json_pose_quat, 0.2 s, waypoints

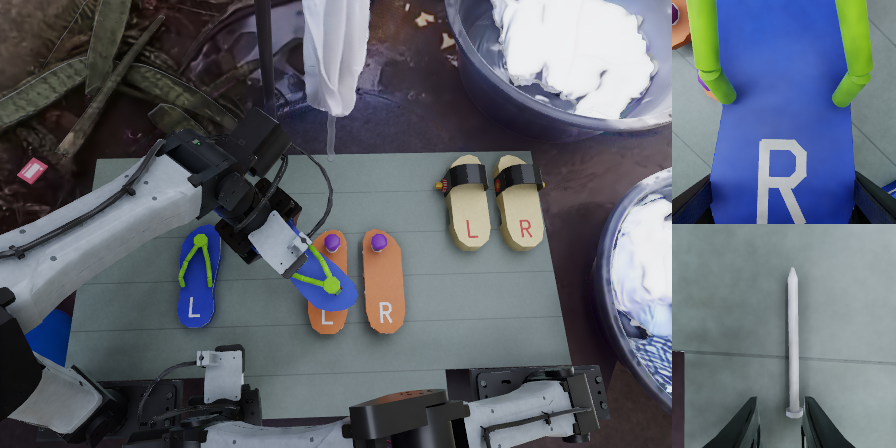R 16 155 108, 32 3 -95, 7 -100 -1, 22. L 251 76 234, -7 -27 -96, -70 70 -15, 64. Camera 55 3 883, 31 -3 -95, -3 -100 2
{"right": {"position": [0.016, 0.155, 0.108], "rotation": [0.009, -0.986, -0.033, -0.164], "gripper": 0.022}, "left": {"position": [0.251, 0.076, 0.234], "rotation": [0.085, 0.368, -0.919, 0.115], "gripper": 0.064}}

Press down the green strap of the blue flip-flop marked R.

{"right": {"position": [0.015, 0.147, 0.151], "rotation": [0.024, -0.981, -0.016, -0.192], "gripper": 0.023}, "left": {"position": [0.244, 0.066, 0.239], "rotation": [0.146, 0.428, -0.875, 0.174], "gripper": 0.023}}
